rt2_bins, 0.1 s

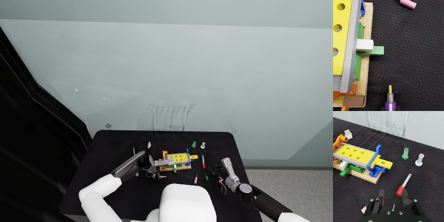R 427 -237 178, 75 46 -47, 52 -85 0, 33. L 405 110 37, 7 -34 -94, -98 -21 1, 19. Camera -79 65 1197, 70 2 -71, 5 -100 3

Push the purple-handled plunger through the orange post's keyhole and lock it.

0 128 128 128 128 128 128 131 132 130 146 128 127 126 255
